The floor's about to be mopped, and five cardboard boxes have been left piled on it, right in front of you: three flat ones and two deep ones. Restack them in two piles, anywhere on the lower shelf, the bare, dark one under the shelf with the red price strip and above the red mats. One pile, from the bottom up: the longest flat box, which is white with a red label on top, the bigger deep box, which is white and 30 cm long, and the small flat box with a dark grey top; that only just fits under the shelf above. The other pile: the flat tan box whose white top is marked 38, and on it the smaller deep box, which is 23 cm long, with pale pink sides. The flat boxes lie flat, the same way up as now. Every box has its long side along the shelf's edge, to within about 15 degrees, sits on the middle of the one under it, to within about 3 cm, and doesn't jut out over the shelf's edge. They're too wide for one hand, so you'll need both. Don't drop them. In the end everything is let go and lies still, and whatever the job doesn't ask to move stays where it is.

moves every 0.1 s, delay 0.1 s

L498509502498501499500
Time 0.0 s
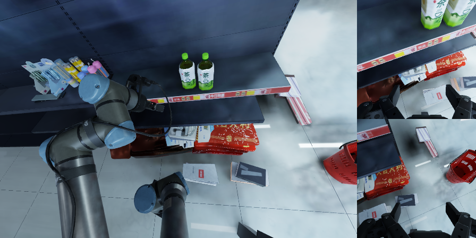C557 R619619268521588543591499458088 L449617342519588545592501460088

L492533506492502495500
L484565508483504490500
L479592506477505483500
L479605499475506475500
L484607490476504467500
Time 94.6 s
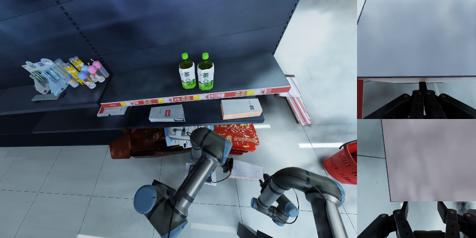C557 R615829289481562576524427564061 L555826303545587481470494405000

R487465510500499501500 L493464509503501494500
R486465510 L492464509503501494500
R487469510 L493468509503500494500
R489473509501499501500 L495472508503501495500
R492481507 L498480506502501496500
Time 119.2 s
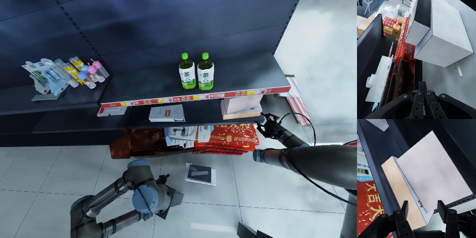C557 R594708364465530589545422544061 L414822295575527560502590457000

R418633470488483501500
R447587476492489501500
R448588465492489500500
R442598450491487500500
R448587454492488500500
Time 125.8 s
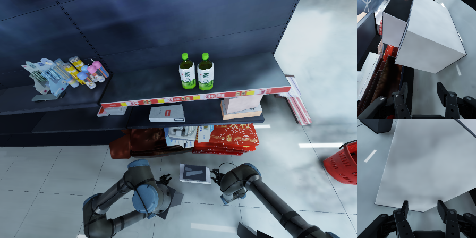C557 R510859298423556531499450587061 L413842295575527560502590457060

R484498507501497500500 L500505500
R484498506500497500500 L501504500
R484498507500497500500 L501504500
R483497507500497501500 L501504500
R483498507501497500500 L501504500
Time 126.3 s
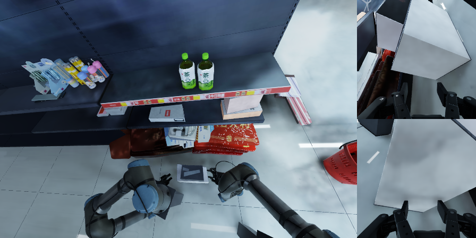C557 R503858300422556527495450587061 L414844295575527560502590457060

R483498507500497500500 L501503499
R483498506500497500500 L501503499
R484497506500497500500 L500503499
R485497505501497500500 L501503500
R487497506 L502503500
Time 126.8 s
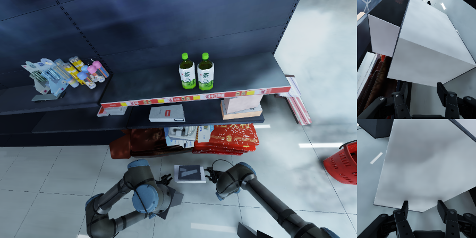C557 R497858302421556524491451587061 L414845295575527560502590457060

R495494506503498501500 L501502500
R503491505504499501500 L501502499
R505491504504499501500
R505491503507500502500
R504491504511500503500
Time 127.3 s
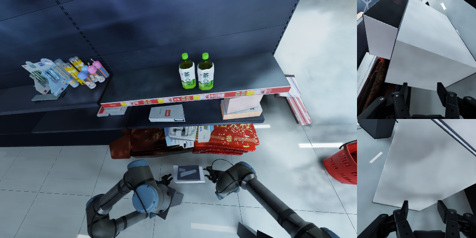C557 R496856303420554524489447584061 L415845295575527560502590457060

R505490503513500503500
R504492503513499502500 L500501500
R503492503513499502500
R503493503513499502500
R503496502509500501500
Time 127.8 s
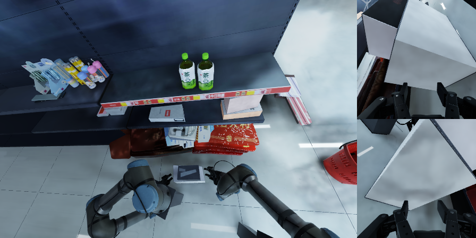C557 R498852304417545533491431571061 L415846295575527560502590457060

R502496501508500501500
R502496501509500502500 L501500500
R501494501511499502500
R501495502510499502500
R501496502506500501500
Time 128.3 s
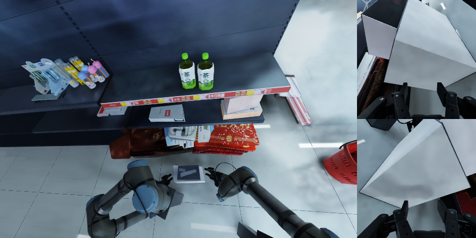C557 R499850304416537539492420560061 L415846295575527560502590457060

R501497502506500501500
R501497501506500501500
R501497501507500501500
R501497501506500501500
R501497501506500501500
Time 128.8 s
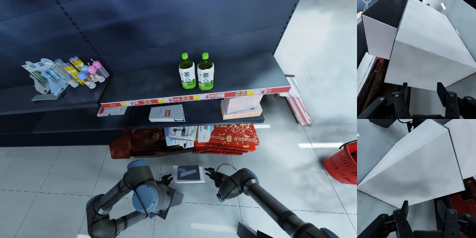C557 R499848304415532542494415552061 L415846295575527560502590457060

R500497501506499501500
R501498501505500501500
R501497502505500501500
R501497501506500501500
R500497501507499501500
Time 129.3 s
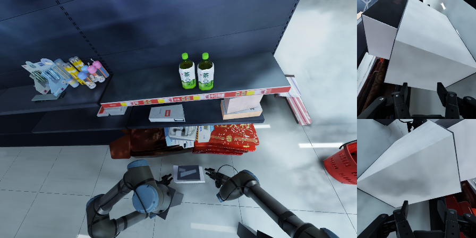C557 R499847304414527544495410544061 L416846295575527560502590457060

R501497501506500501500
R501498501504500501500
R501497502504500501500
R500497502506499501500
R501498501504500500500
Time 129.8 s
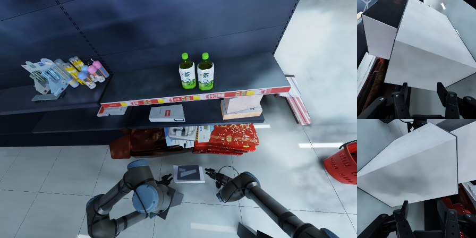C557 R499846305414522545496407537061 L416846295575527560502590457060

hold
hold
R499498503
R498498502
R499499502
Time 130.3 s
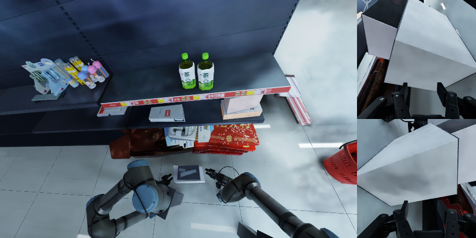C557 R500846305414521546496406534061 L416846295575527560502590457060

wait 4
R501500496 L502500499
R501500493 L503500498
R501500492 L503500497
R498500493 L504500498
R497500494 L505500498
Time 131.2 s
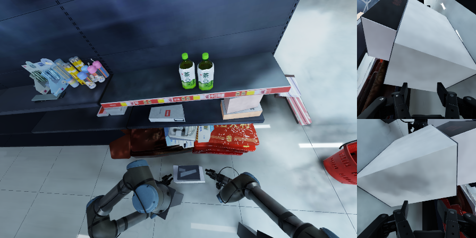C557 R500845303414521546496406534061 L416846294575527560502590457060

R496501493 L506500499
R497501495 L505500499
R496501496 L505500500
R496501497 L505500500
R496501498 L505500500
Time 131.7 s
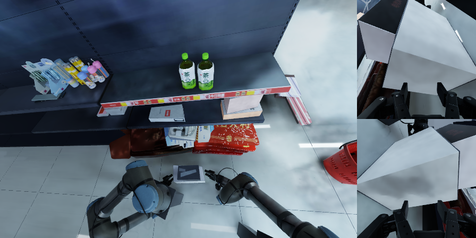C557 R498845301414521546496406534061 L419846294575527560502590457060

R497501498 L504500500
R497501498 L503500500
R497501498 L503500500
R497500498 L503500500
R498500499 L503499500
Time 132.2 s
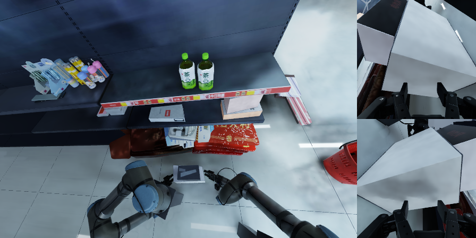C557 R496845301414521546496406534061 L421846294575527560502590457060

R498500499 L503499501
R497500500 L503499501
R497500499 L503500501
R497500499 L503500500
R498500499 L502500500
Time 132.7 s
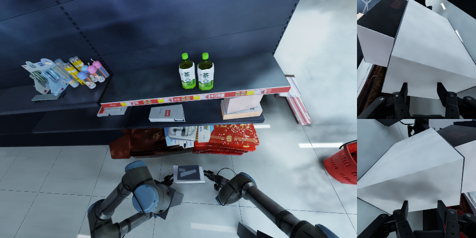C557 R495845301414521546496406534061 L422845294575527560502590457060

R497500499 L502500500
R497500499 L503499500
R497500499 L504499500
R497500499 L504499501
R497500499 L504499501
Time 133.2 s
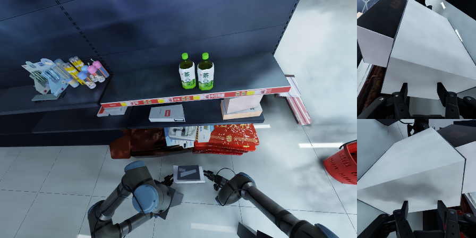C557 R495845301414521547496406534061 L422846294574528561501590457060

R497500499 L504499501
R497500498 L504499501
R497500498 L504499501
R497500498 L504499501
R497500498 L504499501
R497500498 L504499500
R497500498 L504498501
R497499498 L504498501
R497499498 L504497501
R497499498 L504497501
R497499498 L504497501
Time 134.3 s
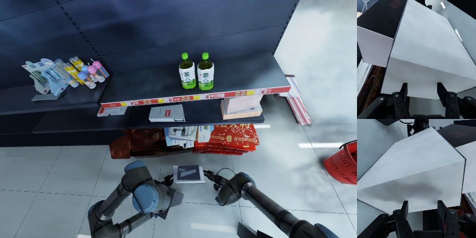C557 R495845301414521547496406534061 L422846294574528561501590457061

R497499498 L504498501
R497499498 L504498501
R497499499 L504498501
R497499499 L504497501
R497499499 L504497501
R497499499 L504498501
R497499499 L504497501
R497498499 L505497501
R496498499 L506496502
R495498499 L507496502
R494495500 L507493503501502499500
R493492500 L507491503
R492489499 L506488504
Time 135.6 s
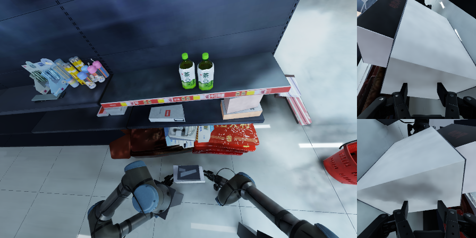C557 R495845301414522547496406535061 L422845294574529561500590457060

R491486499501500501500 L505486503
R491485498 L505484503
R491486499 L505486503501502498500
R491486499 L505486503501503498500
R491486499501500501500 L505486503501503498500
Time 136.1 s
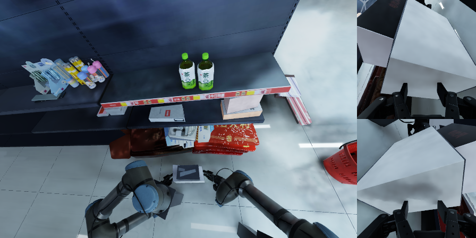C557 R494841300415522548496406535061 L421841295575529560500590457060

R491485498 L504484503501502498500
R491485498 L504485504
R490485499 L504484504501502498500
R490485499501500501500 L504484503501503498500
R490485499 L504484503501503498500
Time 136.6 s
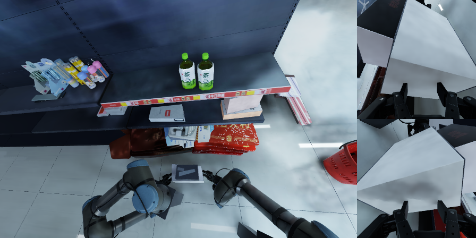C557 R493837300416522549497406535061 L420837295576529558499590457060

R491486498 L505486503501502498500
R491486499501500501500 L505486503
R490486498 L504485503500502498500
R489485498 L503485503500503498500
R489485499501500501500 L503485504500503498500
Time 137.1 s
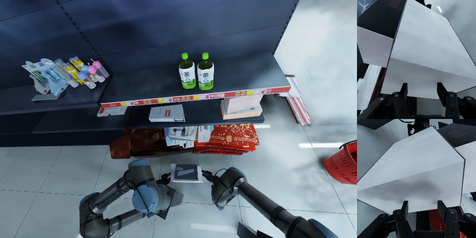C557 R491832299417522551497406535061 L418832296577529557498590457060

R490485499 L504485503501502498500
R490485499501501501500 L504484503501502498500
R490485498 L504485503501502498500
R490486498 L504486503501503498500
R490486499501500501500 L504486503501503497500
